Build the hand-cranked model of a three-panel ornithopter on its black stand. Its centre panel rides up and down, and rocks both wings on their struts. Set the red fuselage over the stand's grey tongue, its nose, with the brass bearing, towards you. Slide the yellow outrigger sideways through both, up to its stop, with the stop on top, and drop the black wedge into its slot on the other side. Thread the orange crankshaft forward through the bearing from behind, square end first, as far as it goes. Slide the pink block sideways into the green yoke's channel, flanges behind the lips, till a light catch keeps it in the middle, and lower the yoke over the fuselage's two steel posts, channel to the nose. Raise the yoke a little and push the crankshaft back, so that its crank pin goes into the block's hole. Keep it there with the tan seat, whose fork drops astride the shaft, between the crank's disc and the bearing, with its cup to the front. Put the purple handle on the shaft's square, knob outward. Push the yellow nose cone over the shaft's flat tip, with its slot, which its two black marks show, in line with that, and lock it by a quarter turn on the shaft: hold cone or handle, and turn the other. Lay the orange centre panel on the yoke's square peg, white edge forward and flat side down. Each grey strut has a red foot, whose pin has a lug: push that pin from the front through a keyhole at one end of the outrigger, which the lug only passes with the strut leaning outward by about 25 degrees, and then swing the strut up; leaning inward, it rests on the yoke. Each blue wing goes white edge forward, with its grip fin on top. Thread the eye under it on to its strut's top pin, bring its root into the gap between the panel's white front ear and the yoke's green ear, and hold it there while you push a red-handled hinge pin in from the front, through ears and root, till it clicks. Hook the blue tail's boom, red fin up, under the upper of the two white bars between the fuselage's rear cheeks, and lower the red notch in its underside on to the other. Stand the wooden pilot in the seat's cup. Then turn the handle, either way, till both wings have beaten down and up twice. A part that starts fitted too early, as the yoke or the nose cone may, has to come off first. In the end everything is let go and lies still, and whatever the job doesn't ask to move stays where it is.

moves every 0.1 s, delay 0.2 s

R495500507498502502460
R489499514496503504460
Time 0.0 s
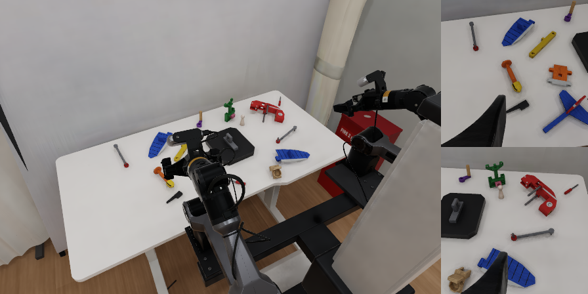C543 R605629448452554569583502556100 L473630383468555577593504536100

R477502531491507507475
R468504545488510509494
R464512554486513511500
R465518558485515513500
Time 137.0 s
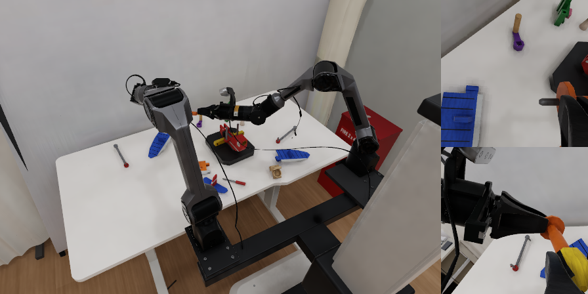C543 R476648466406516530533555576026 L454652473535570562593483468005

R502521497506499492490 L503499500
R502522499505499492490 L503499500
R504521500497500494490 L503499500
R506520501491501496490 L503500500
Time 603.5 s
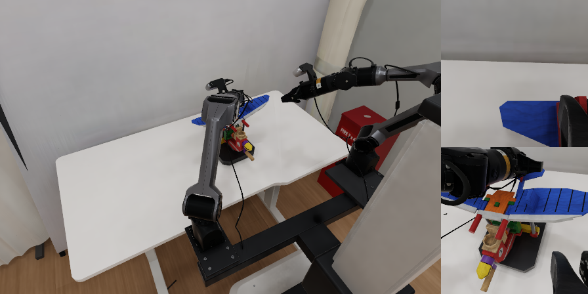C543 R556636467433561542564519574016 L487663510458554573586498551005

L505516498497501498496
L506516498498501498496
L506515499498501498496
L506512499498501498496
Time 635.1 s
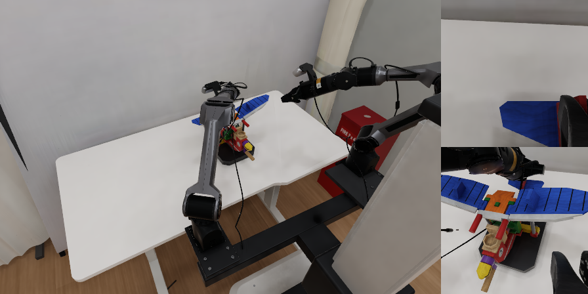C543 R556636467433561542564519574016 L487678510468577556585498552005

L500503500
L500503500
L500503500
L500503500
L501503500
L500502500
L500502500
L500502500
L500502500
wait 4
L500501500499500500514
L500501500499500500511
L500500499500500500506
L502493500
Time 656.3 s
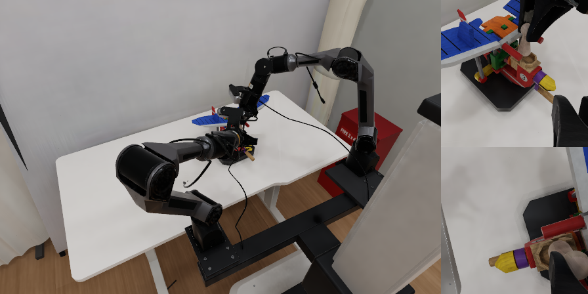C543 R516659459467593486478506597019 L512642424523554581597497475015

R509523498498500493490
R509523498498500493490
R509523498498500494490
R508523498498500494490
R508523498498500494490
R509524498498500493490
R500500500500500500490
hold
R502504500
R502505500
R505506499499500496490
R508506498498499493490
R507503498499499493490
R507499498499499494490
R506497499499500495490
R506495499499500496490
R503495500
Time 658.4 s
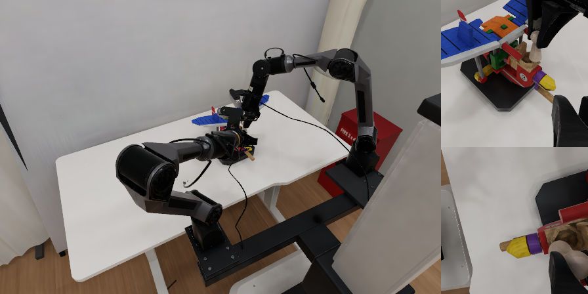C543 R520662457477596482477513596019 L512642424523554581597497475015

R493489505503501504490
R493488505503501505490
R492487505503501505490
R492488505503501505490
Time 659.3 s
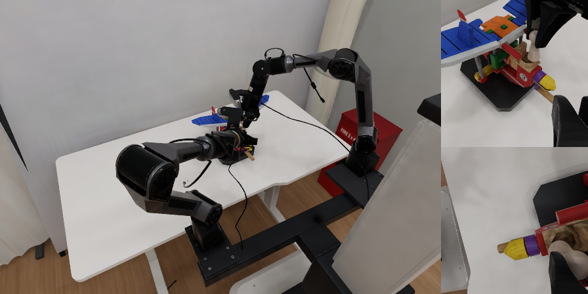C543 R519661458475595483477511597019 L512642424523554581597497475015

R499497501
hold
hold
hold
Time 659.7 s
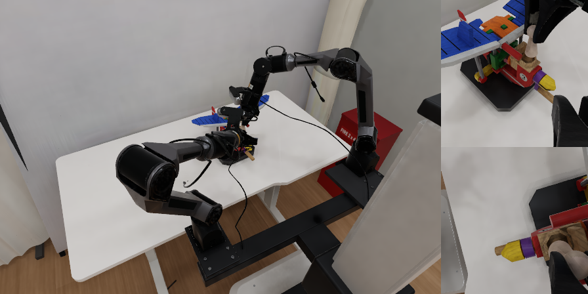C543 R519659458474595484477510597019 L512642424523554581597497475015

R499498501499500501490
R498495503
R498495503499501502490
R498496501
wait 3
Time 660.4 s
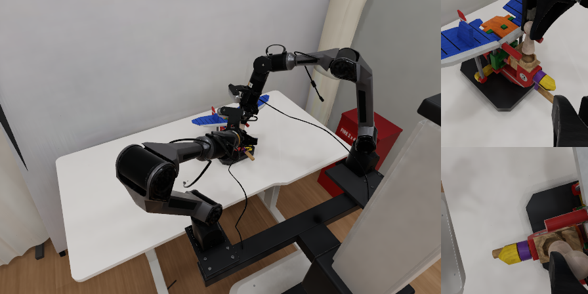C543 R517658459472595485477508597019 L512642424523554581597497475015

hold
hold
hold
hold
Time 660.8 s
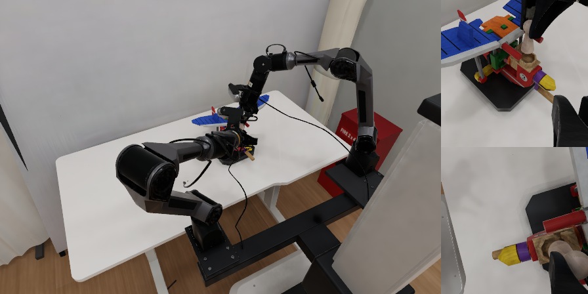C543 R517658459471594484478509597019 L512642424523554581597497475015

hold
hold
hold
hold
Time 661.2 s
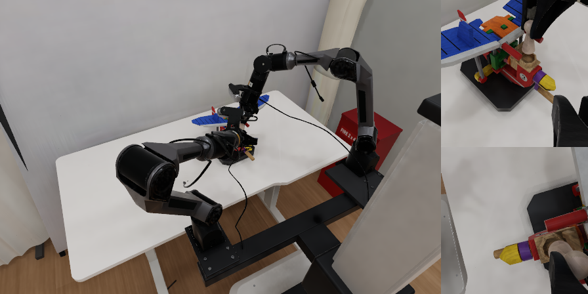C543 R517658459471594484477510597019 L512642424523554581597497475015

R501500500500499500490
R502500499499498500490
R502500499
hold
R501502499
R500504499
R500505499
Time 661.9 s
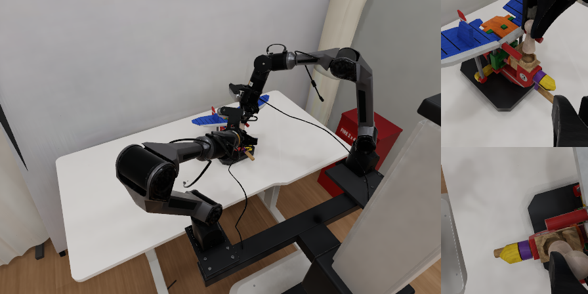C543 R518657459471594483476510597019 L512642424523554581597497475015

R501507499
R501509499
R501510499
R501511499
R501511499
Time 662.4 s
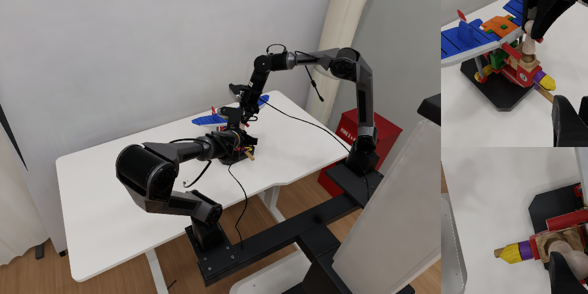C543 R518658459471594482475510596019 L512642424523554581597497475015

R501512499
R501512499
R501512499
R501512499
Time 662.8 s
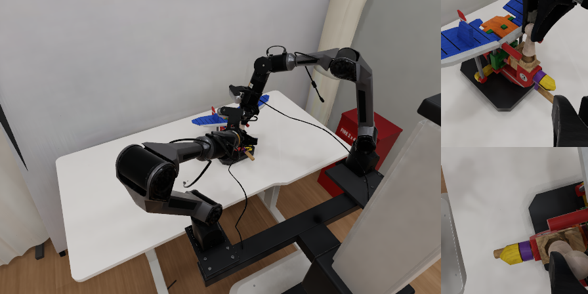C543 R518660459471594483475510596019 L512642424523554581597497475015

R501511499
R501510500
R501510500
R501510499
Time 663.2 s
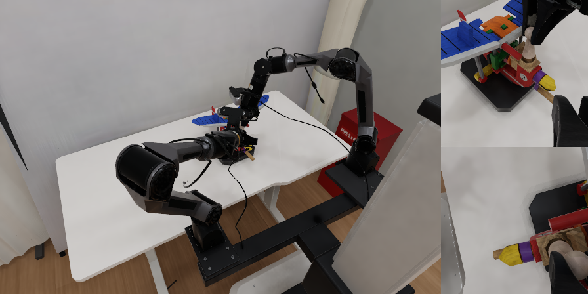C543 R518661459471594482475510596019 L512642424523554581597497475015

R501509499
R501509499
R501511499
R501513499
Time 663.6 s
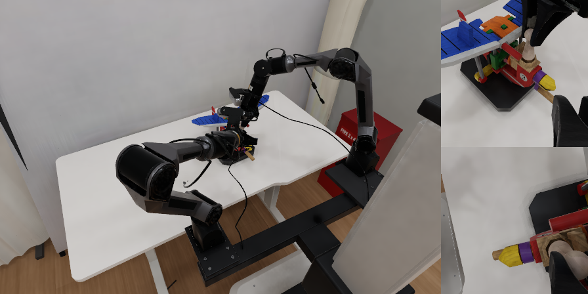C543 R518661459471594483475510596019 L512642424523554581597497475015

R501512499
R501510499
R501508499
R501507499
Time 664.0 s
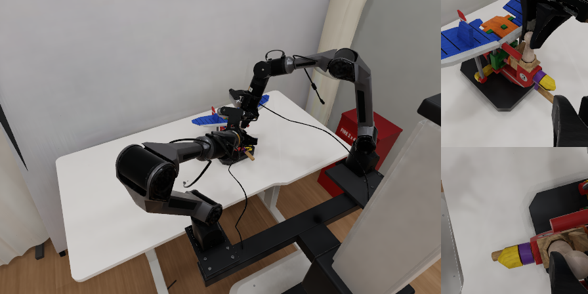C543 R518663459471594482475510596019 L512642424523554581597497475015

R501505499
R501503500
hold
hold
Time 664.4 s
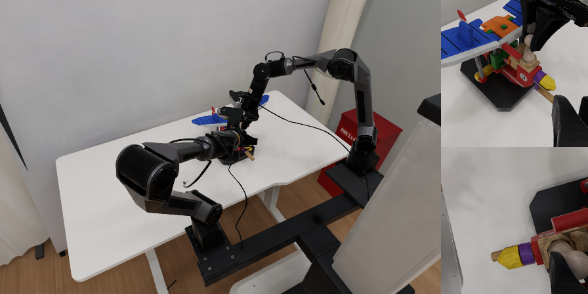C543 R518665458472594482476511596019 L512642424523554581597497475015

hold
R500502499
R500504498
R499503498
R499502498
hold
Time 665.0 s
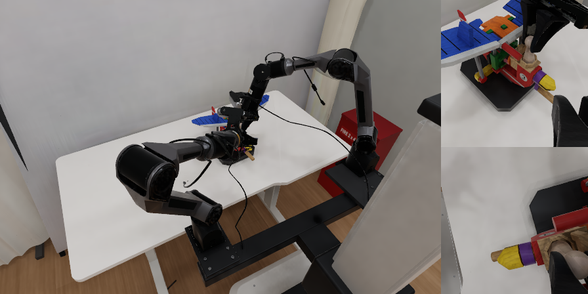C543 R518666458472594482476511597019 L512642424523554581597497475015

hold
hold
R500500499500500500514
R500500499500500500509
R500500499500500500505
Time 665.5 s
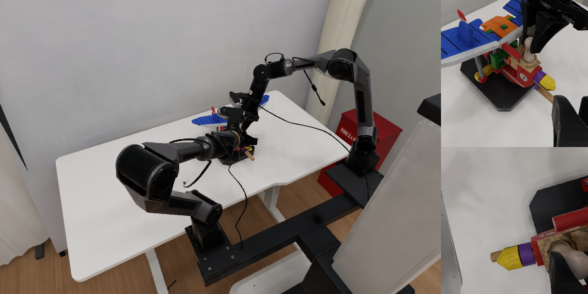C543 R518666458472594483476511597022 L512642424523554581597497475015

hold
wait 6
R502495502 L500493503501498499500
R503490504 L500487506501496497500
R510481503500501500500 L500473512501490493500
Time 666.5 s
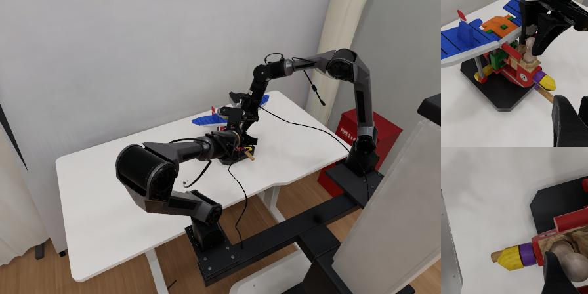C543 R518666458472594482476511596028 L513641424523554581597497475015

R516471502499501501500 L499463516500485491500
R530474492498503503500 L500459513497482488500
R544483482496505504500 L501462509494482488500
R554497472495507505500 L502473502493487490500
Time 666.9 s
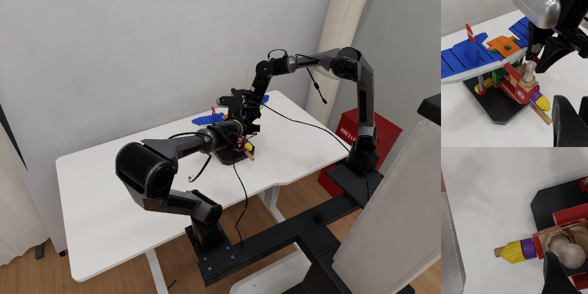C543 R522659458470594482477511597028 L513629429517550585598486488015

R556505470496508506500 L502484498493491493500
R545513468497511506500 L501495497495495497500
R534518468496514506500 L501500497497498499500
R510524466494520505500 L501502498
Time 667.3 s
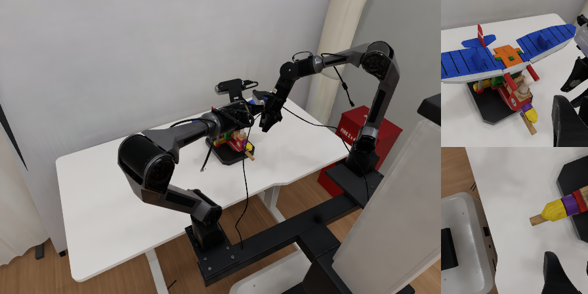C543 R541661446465591479486517598028 L513621430511554584597476502015

R492529463492524503500 L501503498
R484531463492529502500 L501502498
R485534464492532501500 L501502499
R493537468493533499500 L501502499
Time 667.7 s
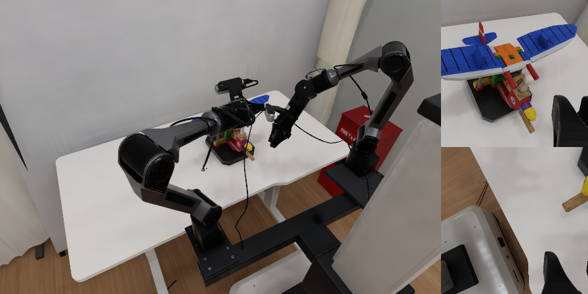C543 R543670433457589483508523597028 L513622430511554583597476503015

R500537472494534499500
R509534479497534500500
R515532484499534501500
R522528494503533504500
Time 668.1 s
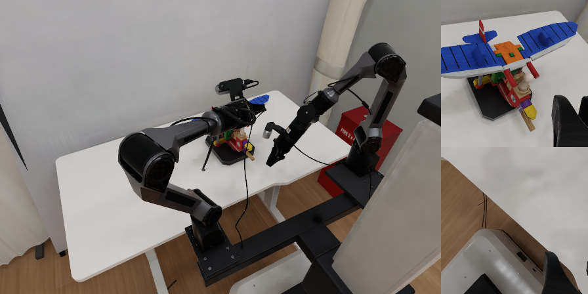C543 R543682422454588494542528586028 L513622430511555583597476503015

R525523501505533507500
R527513510508530512500
R527505517509528515500
R516495521510524518500
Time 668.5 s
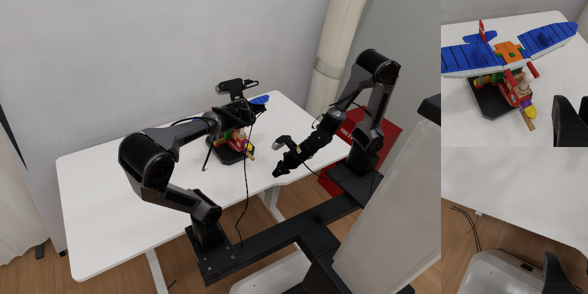C543 R552690420451585516568527568028 L513622430511555583597476503015

R504488522511520519500
R478487522510516516500
R459490523509513511500
R444492525508511508500
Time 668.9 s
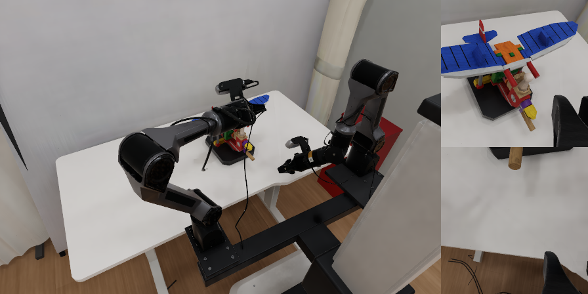C543 R554688427442572539577533554028 L513622430511555583597476503015

R439493529509509506500
R451495528508507503500
R465496524506505502500
R481498514504502500500
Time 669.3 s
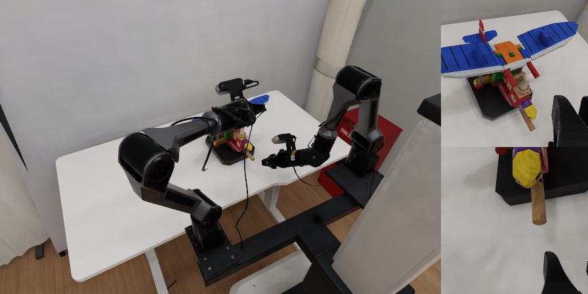C543 R536686435442564551581536547028 L513622430511555583597476503015

R490499507
R495499503
R496500502
R496500502
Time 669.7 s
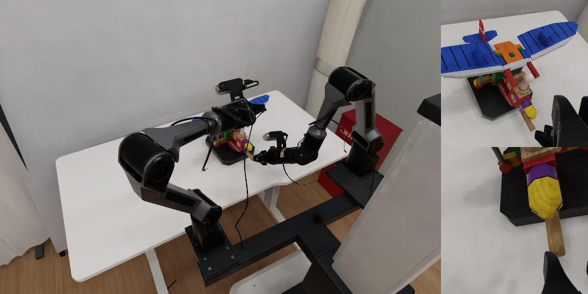C543 R533686438443562554582534547028 L513622430511555583597476503015

R496499502
R497499501
R498499500
hold
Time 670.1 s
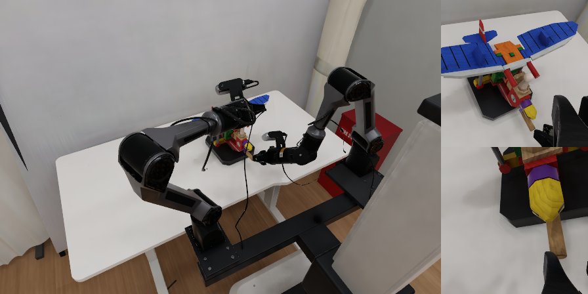C543 R532686439444562554582534546028 L513622430511555583597476503015

hold
R495503503
R490507507500500501500
R486511511
R484513513
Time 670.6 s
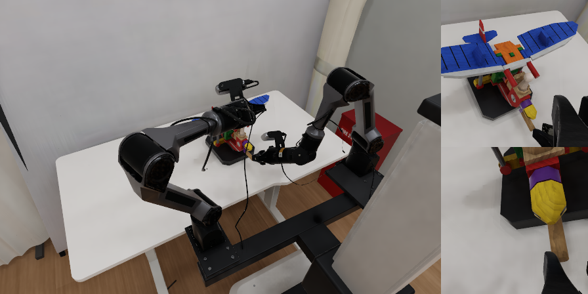C543 R531687440444562555582533547028 L513622430511555583597476503015

R487510510
R491507506
R496503502
R498502500
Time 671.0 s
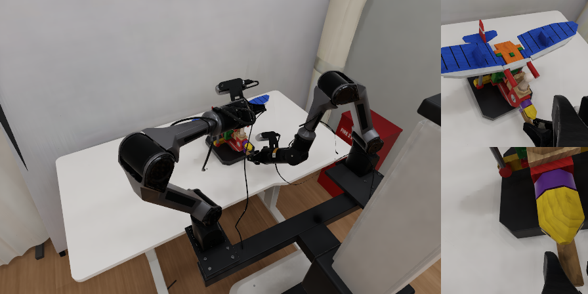C543 R527691444443561555582533547028 L513622430511555583597476503015

hold
hold
R500500499499500501480
R500500499499500501480
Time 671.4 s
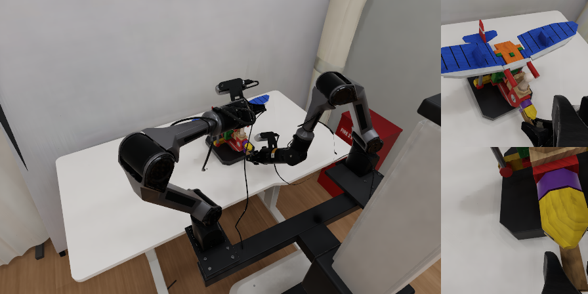C543 R526691444443561555582533547028 L513622430511555583597476503015

R500500499499500501491
R501500500500500501494
R501500500500500500494
R501500500500500500494
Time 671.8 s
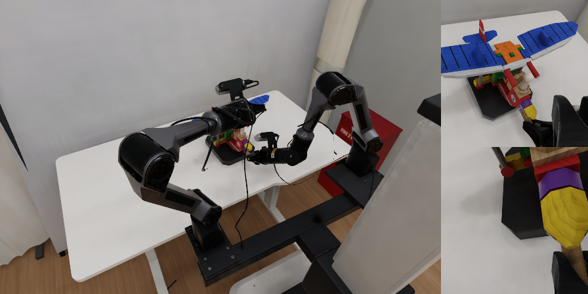C543 R526691444442561554581535547014 L513622430511555583597476503015

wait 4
R504500503500500500508
R507500506
R512498509
R515496510
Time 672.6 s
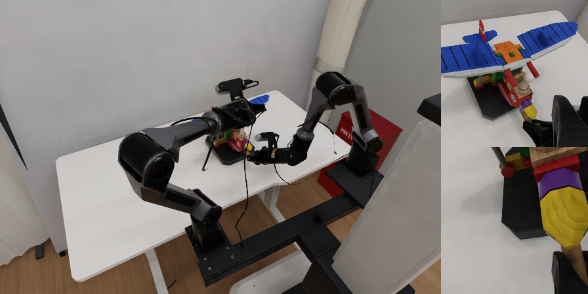C543 R527691444442561554581535548015 L513622430511555583597476503015

R516491510
R516488510
R514484509
R512482508
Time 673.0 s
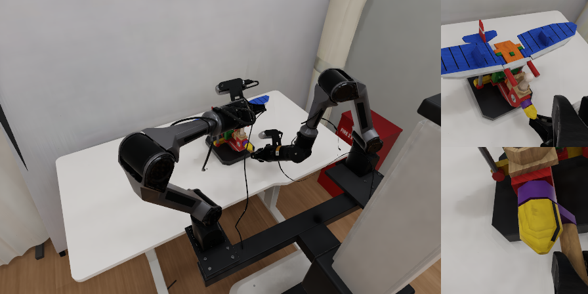C543 R531689447442561554581535548015 L513622430511555583597476503015

R508480506
R505478505500501499500
R501477502
R498476499
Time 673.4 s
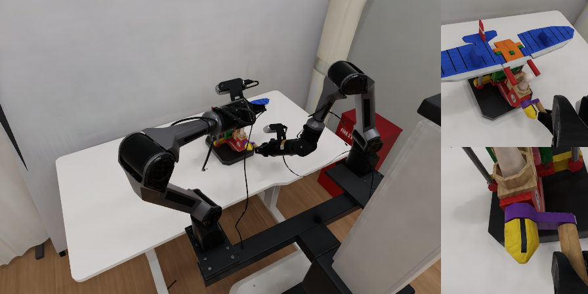C543 R534684449442562553581535547015 L513622430511555583597476503015

R494476497
R490476495
R486478493
R483479492
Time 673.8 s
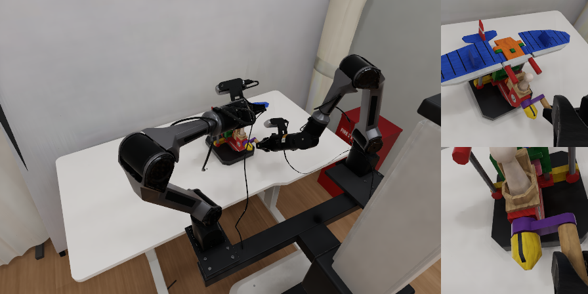C543 R534677449444562554582533547015 L513622430511555583597476503015

R480481491
R478483490
R475487488500500503500
R472490486499499503500
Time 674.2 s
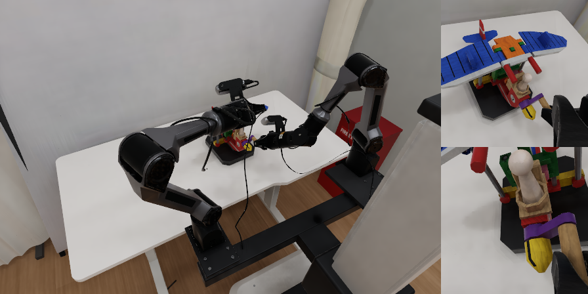C543 R532674447445563555583532545015 L513622430511555583597476503015

R471496486500498503500
R476504488
R481510489
R483513491
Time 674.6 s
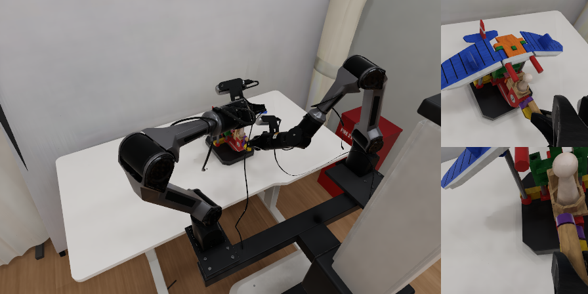C543 R523672442442561554581536547015 L513622430511555583597476503015

R486516493
R489518494
R492520498
R494520500
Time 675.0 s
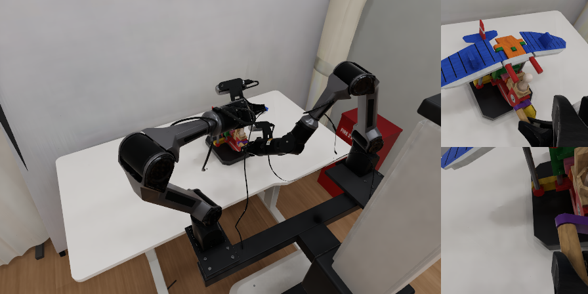C543 R519677439442561554581534548015 L513622430511555583597476503015

R497520501
R500520503
R503518505
R507517507
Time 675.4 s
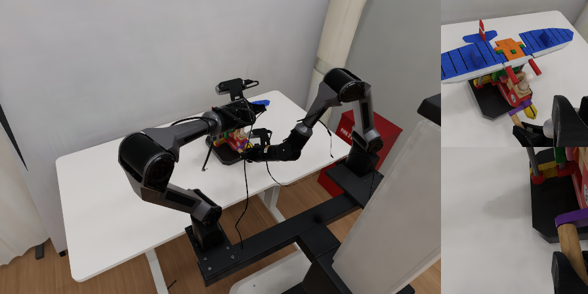C543 R518684439443561554581534548015 L513622430511555583597476503015

R510515508
R512514509
R514511511
R516508512
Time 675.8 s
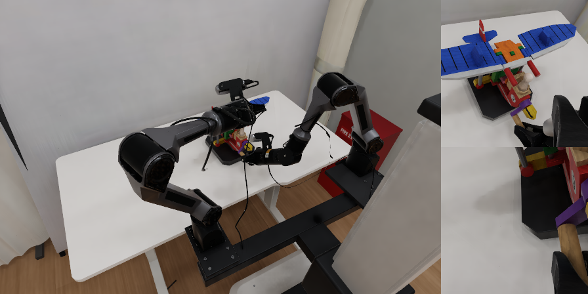C543 R521689441442561554581535547015 L513622430511555583597476503015

R517504512
R518502513
R518497513
R518494512
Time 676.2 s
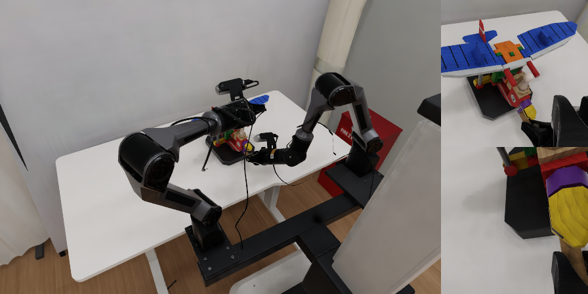C543 R526691444442561554581534548015 L513622430511555583597476503015

R517490512
R516487511
R514483509
R511481508
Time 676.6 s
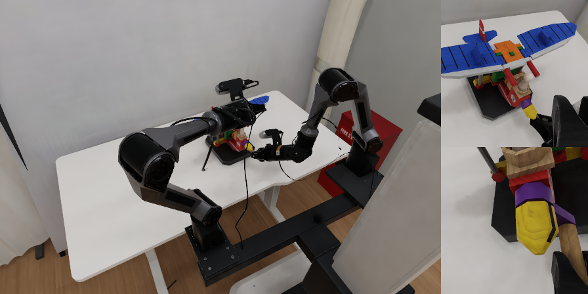C543 R532689447442561554580534548015 L513622430511555583597476503015

R507479505
R504477502
R500477500
R497476498
